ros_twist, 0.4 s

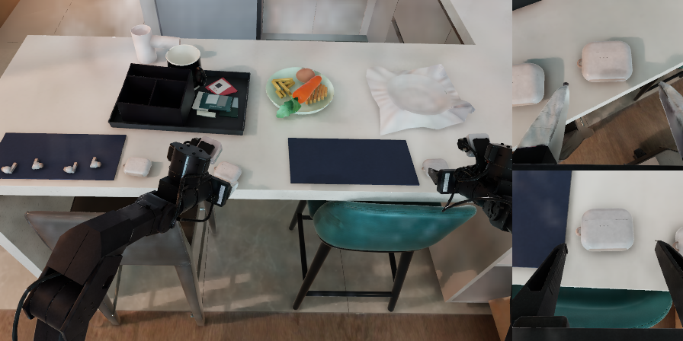R 576 -412 52, 81 9 -57, 11 -99 1, 79. L 518 117 51, 75 -31 -58, -38 -93 0, 79. Camera 5 15 751, 61 2 -79, 6 -100 2

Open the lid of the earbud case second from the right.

right_twist: {linear: {x: 0.000, y: 0.000, z: 0.000}, angular: {x: 0.00, y: 0.00, z: 0.00}}
right_gripper: {position: 0.080}
left_twist: {linear: {x: -0.017, y: 0.007, z: 0.032}, angular: {x: 0.00, y: 0.00, z: 0.00}}
left_gripper: {position: 0.080}
